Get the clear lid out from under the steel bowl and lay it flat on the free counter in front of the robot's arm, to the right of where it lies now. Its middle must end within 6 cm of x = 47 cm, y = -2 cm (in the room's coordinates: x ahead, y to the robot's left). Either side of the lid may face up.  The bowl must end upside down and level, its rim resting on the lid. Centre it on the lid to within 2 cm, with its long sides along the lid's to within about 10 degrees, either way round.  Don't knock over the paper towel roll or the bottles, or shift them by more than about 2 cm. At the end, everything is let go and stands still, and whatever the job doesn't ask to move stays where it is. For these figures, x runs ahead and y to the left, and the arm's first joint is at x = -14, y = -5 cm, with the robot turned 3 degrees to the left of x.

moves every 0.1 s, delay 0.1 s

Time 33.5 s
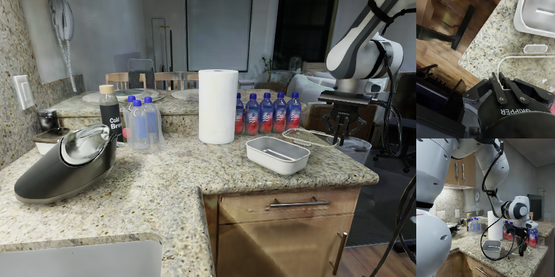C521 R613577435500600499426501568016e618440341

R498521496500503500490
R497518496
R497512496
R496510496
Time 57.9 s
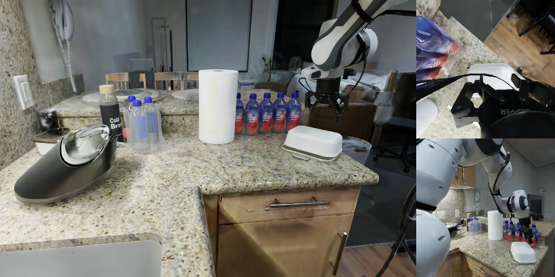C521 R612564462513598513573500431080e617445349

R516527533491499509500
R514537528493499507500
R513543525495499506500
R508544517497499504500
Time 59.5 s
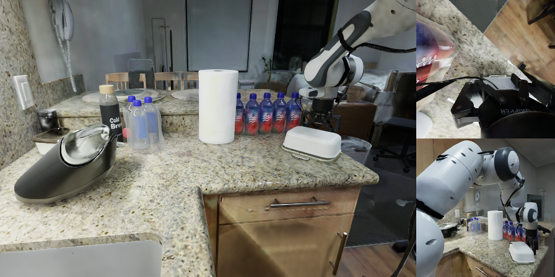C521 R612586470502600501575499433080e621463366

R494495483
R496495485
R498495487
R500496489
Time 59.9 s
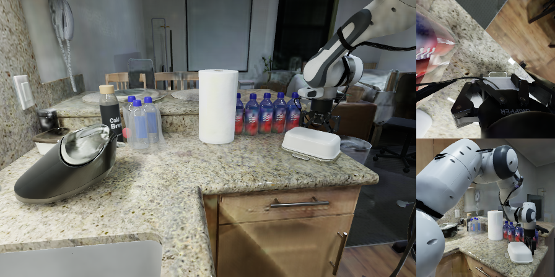C521 R610586468501600500575499433080e620461364

R501496490
R501496491
R501496491
R502497493
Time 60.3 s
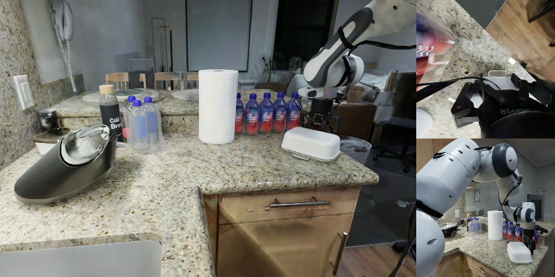C521 R610585466501600501574500432080e620460364

R502498496
R503500499
R503501501
R503501502
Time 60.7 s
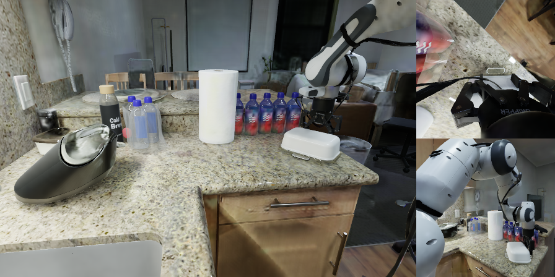C521 R610584464501600501573500431080e620458362

R502501503
R501501504
R500500504
R500501503
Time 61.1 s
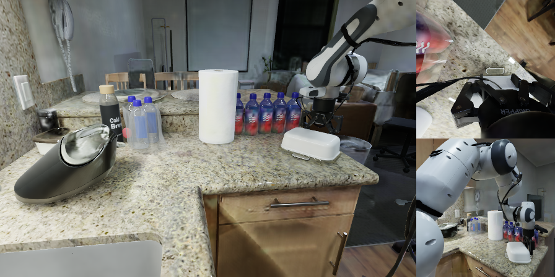C521 R610584464501600501573500432080e621458362

R500501503
R500501503
R500501503
R500501503
R500501503
R500501503
R500501502
R500502501
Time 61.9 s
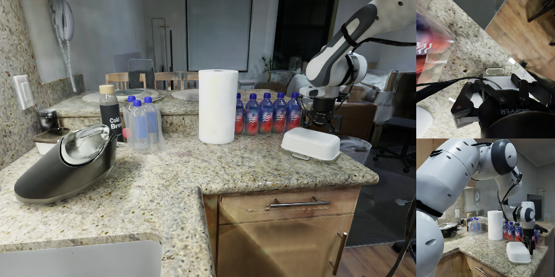C521 R610584465501600502573500432080e621458362

R500502501
R500502501
hold
hold
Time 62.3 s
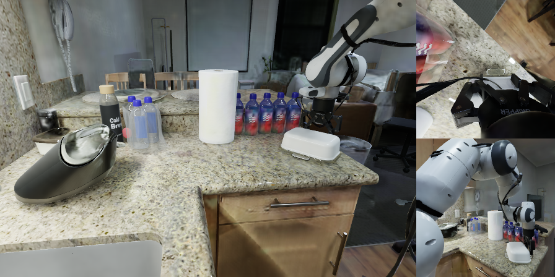C521 R610585465501600502573500432080e621459362

hold
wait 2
R504489503
R508478507
R510460508
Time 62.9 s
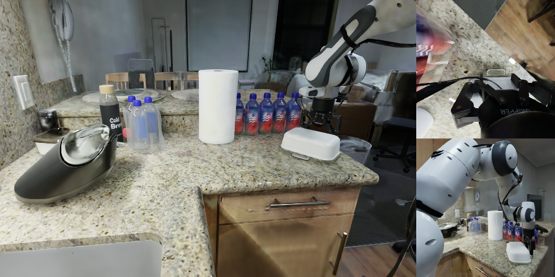C521 R610584466501600502573500432080e621459362

R510445507
R508433504
R506427501
R503446497
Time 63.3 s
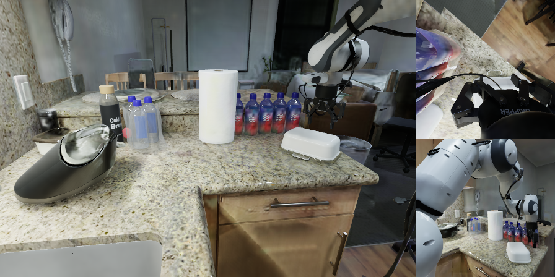C521 R614570470502600502572500430080e622456360

R501468494499497501500
R499488492499497501500
R498499492498497501500
R498501492498496501500
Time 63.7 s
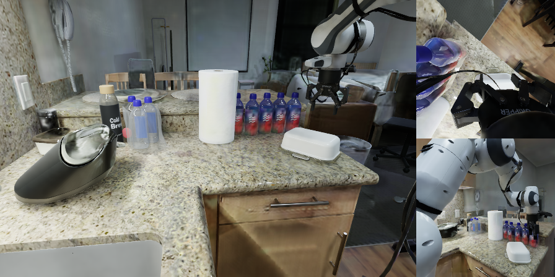C521 R614559471502600503571500430080e622452357

R499501493499497501500
R499500494499497501500
R499500495
R499499496
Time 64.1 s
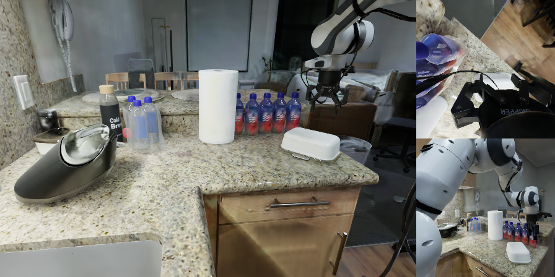C521 R614560470502600501573499431080e622452357

R499498497
R499497498
R499497498
R499497498
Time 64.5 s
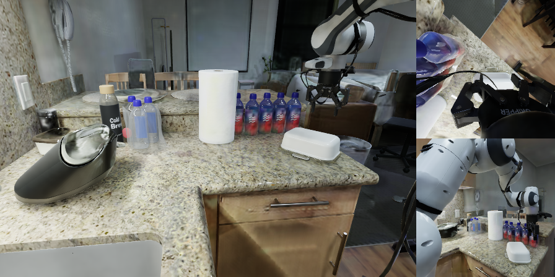C521 R614560470502600501574499432080e622452357

R499498499
hold
hold
hold
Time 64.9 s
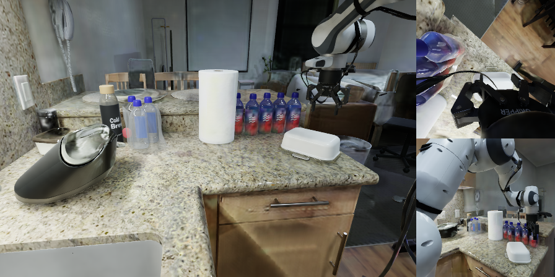C521 R614559469502600501574499432080e622452356

hold
hold
hold
hold
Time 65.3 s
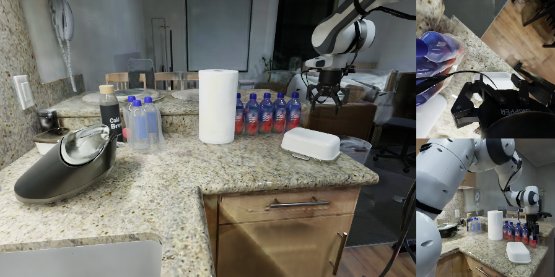C521 R614560469501600501573500432080e622452356

hold
hold
hold
hold
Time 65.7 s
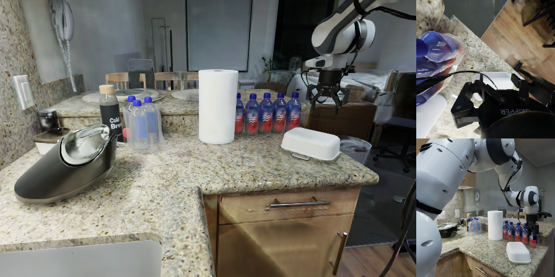C521 R614560469501600501573500432080e622452356

hold
hold
hold
hold
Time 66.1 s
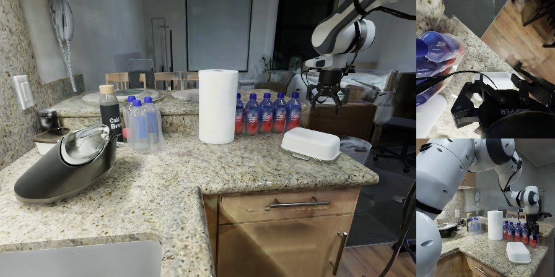C521 R614560469501600501573500432080e622452356

hold
hold
hold
hold
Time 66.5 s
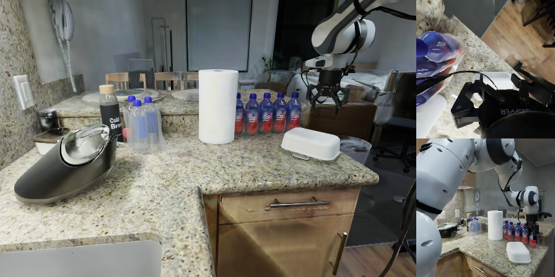C521 R614560469501600501573500432080e622452356

done
